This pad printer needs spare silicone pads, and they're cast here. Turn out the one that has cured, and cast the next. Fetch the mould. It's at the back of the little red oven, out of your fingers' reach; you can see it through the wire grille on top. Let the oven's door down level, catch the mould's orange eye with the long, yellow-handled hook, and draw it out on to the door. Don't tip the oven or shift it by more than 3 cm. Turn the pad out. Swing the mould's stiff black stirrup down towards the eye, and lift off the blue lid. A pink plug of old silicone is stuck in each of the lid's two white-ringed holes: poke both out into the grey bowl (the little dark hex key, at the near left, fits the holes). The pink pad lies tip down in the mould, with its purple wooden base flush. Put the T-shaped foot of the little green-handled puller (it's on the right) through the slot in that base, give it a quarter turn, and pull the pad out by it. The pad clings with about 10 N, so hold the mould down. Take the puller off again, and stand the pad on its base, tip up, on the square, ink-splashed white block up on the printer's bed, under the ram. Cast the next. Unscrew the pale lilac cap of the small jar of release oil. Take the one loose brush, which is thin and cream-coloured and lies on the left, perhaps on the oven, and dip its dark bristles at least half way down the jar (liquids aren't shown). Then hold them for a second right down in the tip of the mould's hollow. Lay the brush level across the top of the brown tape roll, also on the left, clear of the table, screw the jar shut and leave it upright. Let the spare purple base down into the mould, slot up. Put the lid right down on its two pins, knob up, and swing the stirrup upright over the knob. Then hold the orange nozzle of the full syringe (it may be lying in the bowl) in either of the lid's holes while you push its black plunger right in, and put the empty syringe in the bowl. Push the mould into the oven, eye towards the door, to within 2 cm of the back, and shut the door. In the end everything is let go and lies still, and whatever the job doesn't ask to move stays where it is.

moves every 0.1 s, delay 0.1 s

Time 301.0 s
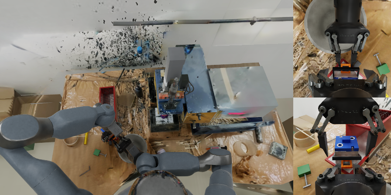C562 R458785334438551560569500572028e594745291 L455780335498600499432498426088e402645293

L500507500
L499506499
L499506499
L500506499
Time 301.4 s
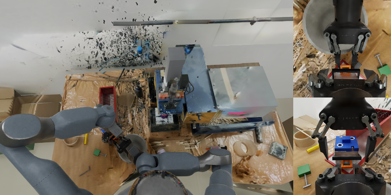C562 R458785334438551560569500572028e594745291 L455782335498600499432498426088e403646294

L500505500501500501500
L500503500
L500501498
L500501498
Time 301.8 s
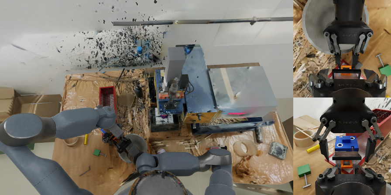C562 R458785334438551560569500572028e594745291 L455783335497600500432498426088e403647295

hold
hold
L500501499500500500460
L500501499500500500460
L500501499499500500460
